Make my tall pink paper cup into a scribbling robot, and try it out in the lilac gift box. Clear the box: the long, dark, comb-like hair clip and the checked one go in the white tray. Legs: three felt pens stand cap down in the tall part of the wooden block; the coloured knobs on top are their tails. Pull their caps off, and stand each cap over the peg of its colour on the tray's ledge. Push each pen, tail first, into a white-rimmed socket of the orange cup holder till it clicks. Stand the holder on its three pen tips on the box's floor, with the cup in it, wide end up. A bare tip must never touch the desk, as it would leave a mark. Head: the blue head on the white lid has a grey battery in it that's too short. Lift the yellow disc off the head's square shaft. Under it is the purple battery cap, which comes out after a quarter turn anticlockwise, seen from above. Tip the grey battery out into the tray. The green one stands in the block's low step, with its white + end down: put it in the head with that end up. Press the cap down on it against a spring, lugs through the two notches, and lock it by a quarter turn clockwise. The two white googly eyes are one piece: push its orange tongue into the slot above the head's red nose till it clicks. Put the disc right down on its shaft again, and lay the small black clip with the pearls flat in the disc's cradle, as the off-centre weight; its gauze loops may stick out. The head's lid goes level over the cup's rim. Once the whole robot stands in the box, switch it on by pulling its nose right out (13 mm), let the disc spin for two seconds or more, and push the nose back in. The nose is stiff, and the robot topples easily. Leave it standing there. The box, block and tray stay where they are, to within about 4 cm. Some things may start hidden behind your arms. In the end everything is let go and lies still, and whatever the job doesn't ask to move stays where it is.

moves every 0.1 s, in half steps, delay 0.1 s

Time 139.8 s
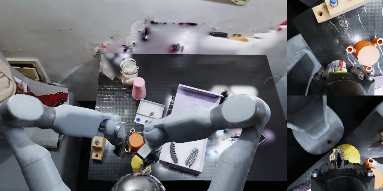C561 R504800325487598485423499563019e579666331 L480809339516598491547500588035e403670330

R502518499e514534513
R501518502e518538513
R496516500
R496514502
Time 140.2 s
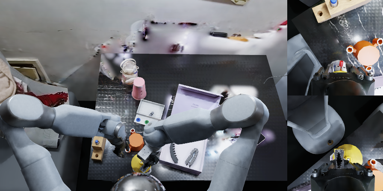C561 R504804325487598485422500563019e580670333 L480809339516598491547500588035e403670330

R499514503
R502510504e510524506
R501506502e512520505
hold
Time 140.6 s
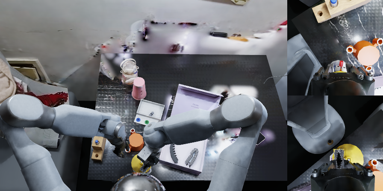C561 R504806325487598485422500562019e581673334 L480809339516598491547500588035e403670330

hold
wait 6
R500500500500500500518
R500500500500500500518
R500500500500500500514
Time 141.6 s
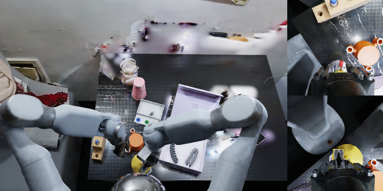C561 R504806325487598485422500563026e582674334 L480809339516598491547500588035e403670330

hold
hold
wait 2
R500470500
R500440500
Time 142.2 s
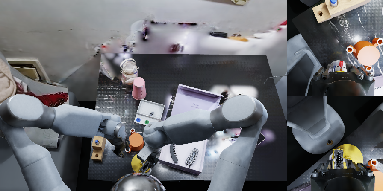C561 R504805325487598485422500563035e582673333 L480809339516598491547500588035e403670330

R515438510506490499500
R534456516512480498500e531466469
R550482521516472496500e530476472
R554500520519468497500
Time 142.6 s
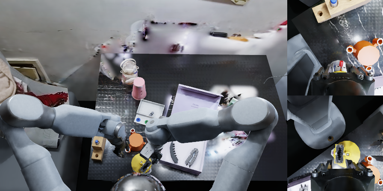C561 R508795328490599490416497555035e586666328 L480809339516598491547500588035e403670330

R561514519518466495506
R562518518518466495506
R563522520518468495506
R563526516518468495500
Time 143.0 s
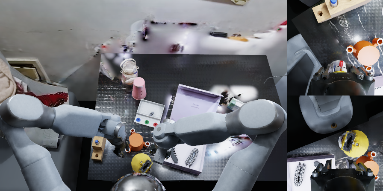C561 R521798335494600504404493528041e590662324 L480809339516598491547500588035e403670330

R563532516517468493500
R562536514517468493500
R560538513517470493500e519510494
R552536508513476495500e519512497
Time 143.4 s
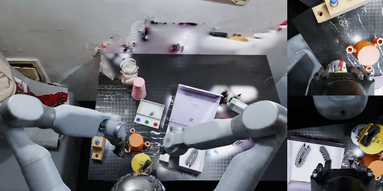C561 R532805340496598518400495503042e592662322 L480809339516598491547500588035e403670330

R540532503508482498500
R533526502507486496500
R528522501505488497500
R521518500504490498500
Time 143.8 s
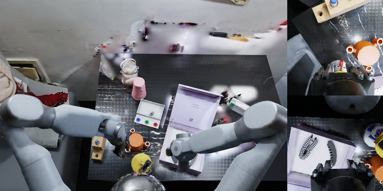C561 R538810342494597524400496491042e594664322 L480809339516598491547500588035e403670330

R518516499504492498500
R514512501504494498500
R515512499502494499500
R513512500502494499500
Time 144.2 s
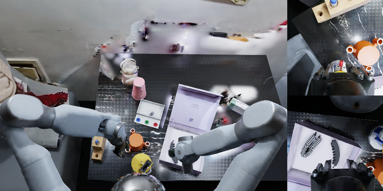C561 R541812343494596526401497486042e594664323 L480809339516598491547500588035e403670330

R513512500502494499500
R512510500
R509506500
R504502500
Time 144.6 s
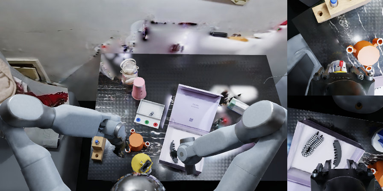C561 R543814343493596527402498483042e594665323 L480809339516598491547500588035e403670330

hold
hold
R500530509502498499500
R500558516
R501566515499496498500
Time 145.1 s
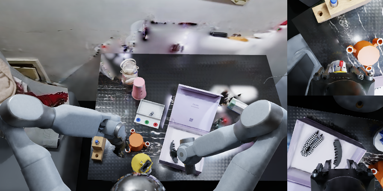C561 R543818344493596528402498482042e594668325 L480809339516598491547500588035e403670330

R500556516
R499546514
R497540511
R497522506
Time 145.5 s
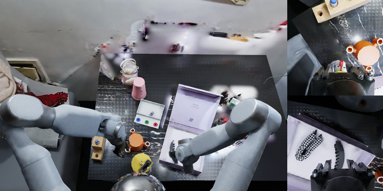C561 R543829347494596527402499481042e590677331 L480809339516598491547500588035e403670330

R497516506
R495518507
R496520505
R496516505
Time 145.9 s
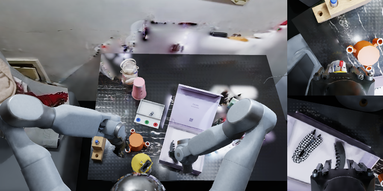C561 R543832348494596527402499481042e589681333 L480809339516598491547500588035e403670330

R496514505
R494514506
R494514506
R496510505
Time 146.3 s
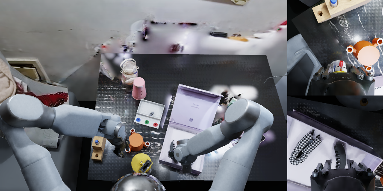C561 R542836349494596527402499481042e588683334 L480809339516598491547500588035e403670330

R497504504500500500460
R500500500500500500460
R500500500500500500468
R499494498500500500470
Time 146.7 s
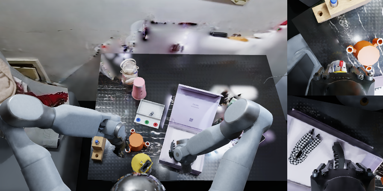C561 R542836349494596527402499481030e588684334 L480809339516598491547500588035e403670330

R499494498500500500470
R501496497500500500470
hold
hold
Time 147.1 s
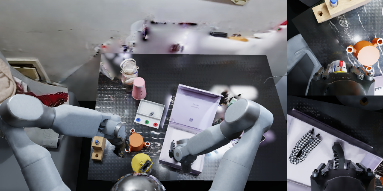C561 R542835349494596527402499481030e589681333 L480809339516598491547500588035e403670330

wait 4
R500468500
R500434500
R496418502
R495416503
R485430522501488502490
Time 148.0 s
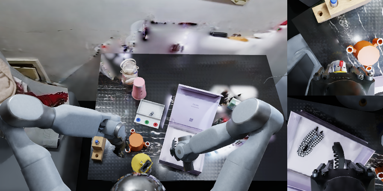C561 R543821349494596527402499481030e591671328 L480809339516598491547500588035e403670330

R472442545501478502490
R466462564503472501490
R463478575503468501490
R473490556502476499490
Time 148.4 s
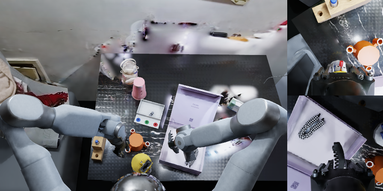C561 R537813358488596524407498462030e589663325 L480809339516598491547500588035e403670330

R473490560502476499490
R465492562500470500490
R473494558503478501490e492512511
R472498554503478501490e496520514
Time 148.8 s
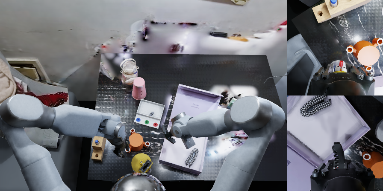C561 R532812369484596523416499446030e585663327 L480809339516598491547500588035e403670330

R465502558498470501490
R472498556500476500490
R473500560503478501490
R466506559500472500490e489534522
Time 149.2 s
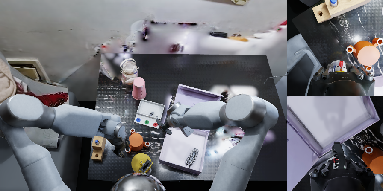C561 R527812377480596520426498433030e582666330 L480809339516598491547500588035e403670330

R472506554502478499490e497536520
R469506556501478502490
R466510559500472500490
R472506556502478499490
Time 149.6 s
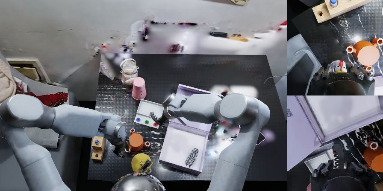C561 R521813387477596515440498420030e580672334 L480809339516598491547500588035e403670330

R471510555501478502490e488544520
R472514554500474500490e491554521
R472512554501480502490
R481504536501490502490
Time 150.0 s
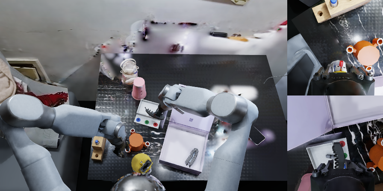C561 R516816397475596511455498411030e576680338 L480809339516598491547500588035e403670330

R483506527501490502490
R484508525500488500490e497534511
R485510526500488500490e499538510
R483506523499492503490
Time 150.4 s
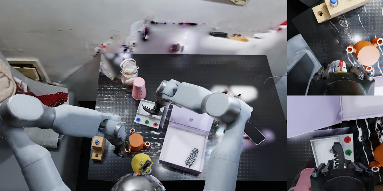C561 R513817403473596508464498407030e572685340 L480809339516598491547500588035e403670330

R488504520500494500490
R488504516500494500490
R492506514500494500490e506528503
R493508513500494500490e511532503
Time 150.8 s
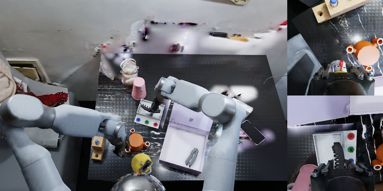C561 R512818406473596507469498405030e571689342 L480809339516598491547500588035e403670330

R486504512499496503490
R491502509
R494500506
R496500500
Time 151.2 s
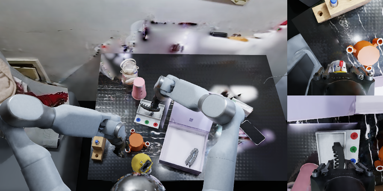C561 R511819408473596506471498404030e571693342 L480809339516598491547500588035e403670330

R496500500e506508499
R496500500e506508499
R496500500
hold
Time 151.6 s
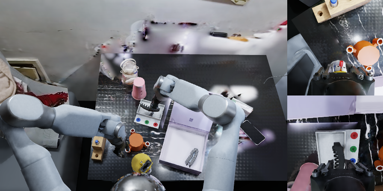C561 R510819408473596506471498404030e572693342 L480809339516598491547500588035e403670330

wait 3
R501516502
R503532505501500502490
R502526504
R503524501e512528500
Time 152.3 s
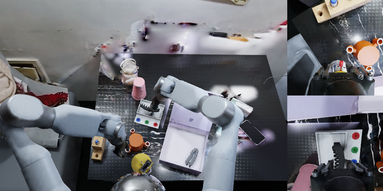C561 R511822408472596507471498404030e572696342 L480809339516598491547500588035e403670330

R499522503e513530500
R496524497
R498512501
R499510503
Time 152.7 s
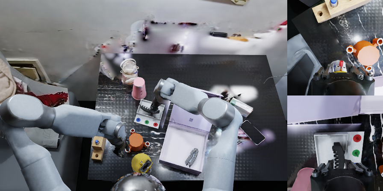C561 R511826408472596506471498404030e573701343 L480809339516598491547500588035e403670330

R498512501
R497516499e508522498
R498516501e508524498
R497514499
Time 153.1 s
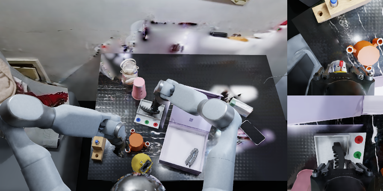C561 R511829409472596507471498404030e573704343 L480809339516598491547500588035e403670330

R500508500
hold
hold
hold
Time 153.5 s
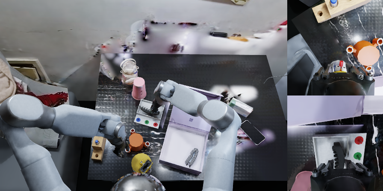C561 R511830408472596507471498404030e574706342 L480809339516598491547500588035e403670330

R498500501501500502514
R498500501501500502510
R500500500500500500508
hold
hold
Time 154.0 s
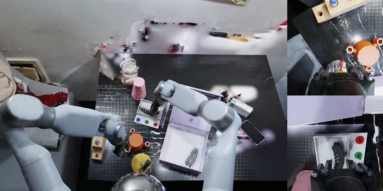C561 R511830409471596507471499404039e574705342 L480809339516598491547500588035e403670330

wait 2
R507480496
R513458495
R517444498
R516442496
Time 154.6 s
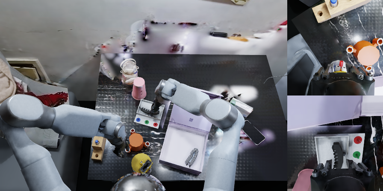C561 R512825408472596507471499404039e577702342 L480809339516598491547500588035e403670330

R522444481500512500500
R529442470501522497500
R528454455502530495500
R522464449502534495500
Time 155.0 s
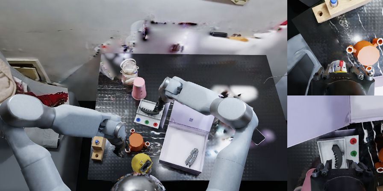C561 R519813405477596513456502410039e586692337 L480809339516598491547500588035e403670330

R522476440500534496505e537460475
R524476444500534496505e524452478
R532480446501534490505
R534484445500536491500
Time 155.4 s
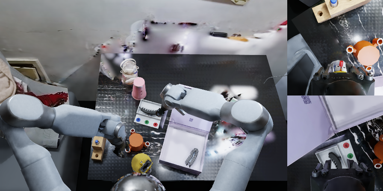C561 R525809395486597519434505425044e592685333 L480809339516598491547500588035e403670330

R526484443502534495500e507458483
R526484447502534495500e492444486
R535488447501534490500
R533492448501536490500
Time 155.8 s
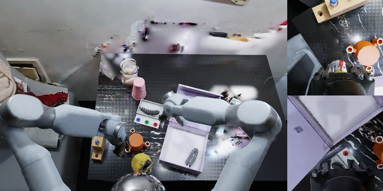C561 R530806386494597523418508443045e594679330 L480809339516598491547500588035e403670330

R530494447501536493506
R531494449501536493506e493474492
R533498448501536493506e493478495
R531498449502534492500
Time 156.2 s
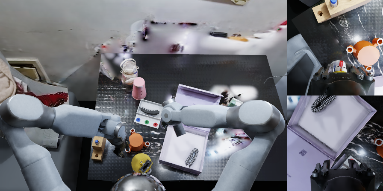C561 R537805376507597524405514471051e594675328 L480809339516598491547500588035e403670330

R533502448501536493500
R532504446501536493500
R531506449501536493500
R530510447500536491500
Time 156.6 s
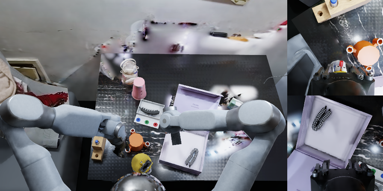C561 R543805368517596522402519495052e593674328 L480809339516598491547500588035e403670330

R530514447500536491500
R528514446501536493500
R529516448501536493500
R530518447501536493500
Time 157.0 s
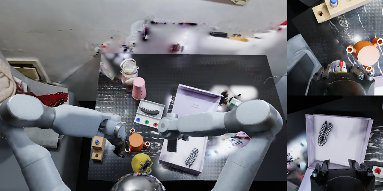C561 R550808357530594516406525525052e593677330 L480809339516598491547500588035e403670330

R528518451499534494500e506524506
R523516455500528496500
R518514465500524496500
R510508476499512498500
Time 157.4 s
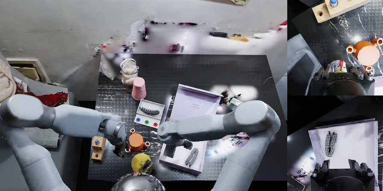C561 R555811349536593510415528544052e593680331 L480809339516598491547500588035e403670330

R508508485499510498500
R511508483501512497500
R511508483499512498500e491498505
R511508483499510498500e490494503
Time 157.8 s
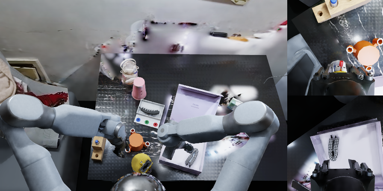C561 R556812347537592508418529550052e593682331 L480809339516598491547500588035e403670330

R512506489501510497500
R510506485501510497500
R509506484499510498500
R508504486499506498500
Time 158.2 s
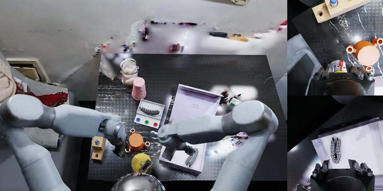C561 R558813345539592506422529555052e592682332 L480809339516598491547500588035e403670330

R505502493
R503502494
R504502495
R503502496
